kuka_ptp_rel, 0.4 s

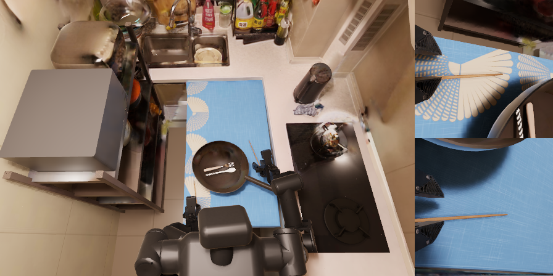R joints -1 -24 0 -123 -27 83 2, 456 -257 52, 54 15 -83, 27 -96 0, 36. L joints 44 5 -18 -152 29 68 48, 210 124 50, 51 6 -86, 9 -100 -2, 34. Camera 49 36 1350, 40 1 -92, 0 -100 -1

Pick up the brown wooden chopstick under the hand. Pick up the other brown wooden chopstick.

R: PTP_REL {A1 -1.89, A2 -1.78, A3 0.81, A4 2.27, A5 -5.93, A6 0.91, A7 -4.03}
R: GRIP(35.3)
L: PTP_REL {A1 0.69, A2 0.04, A3 -0.73, A4 0.51, A5 1.46, A6 -1.34, A7 2.08}
L: GRIP(33.5)
